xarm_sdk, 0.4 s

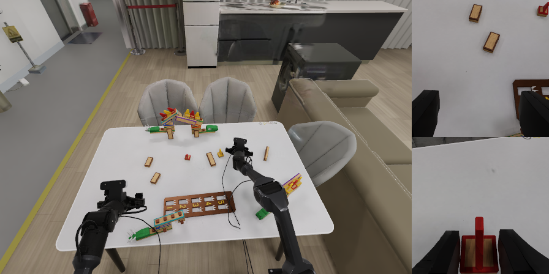R 644 -214 54, 84 -23 -49, -26 -96 0, 30. L 269 301 233, 68 3 -74, 3 -100 -1, 69. Camera -68 23 907, 69 -3 -72, -5 -100 0
right.set_servo_cartesian([644.4, -213.8, 54.1, 179.6, -60.5, -14.9])
right.set_gripper_position(321)
left.set_servo_cartesian([269.2, 301.2, 232.6, -178.8, -42.6, 0.7])
left.set_gripper_position(730)

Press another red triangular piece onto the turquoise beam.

right.set_servo_cartesian([634.0, -136.7, 106.8, 181.2, -62.6, -1.4])
right.set_gripper_position(0)
left.set_servo_cartesian([269.1, 301.3, 232.6, -178.7, -42.6, 0.5])
left.set_gripper_position(737)
